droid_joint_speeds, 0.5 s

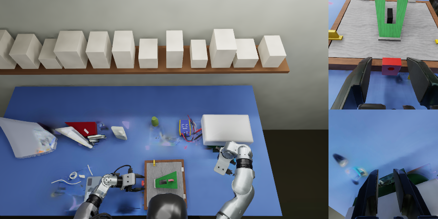R joints -96 -59 90 57 -8 -71 63, 315 -243 87, -1 -1 -100, 47 88 -1, 19. L joints -21 78 -39 1 -46 -18 -59, 202 130 45, 5 -88 -48, -100 -7 2, 46. Camera 49 15 1095, 46 2 -89, 4 -100 -1

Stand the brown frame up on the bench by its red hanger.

[0.00, 0.00, 0.00, 0.00, 0.00, 0.00, 0.00, 0.76, 0.01, 0.03, 0.01, -0.03, -0.03, 0.00, 0.00, 1.00]
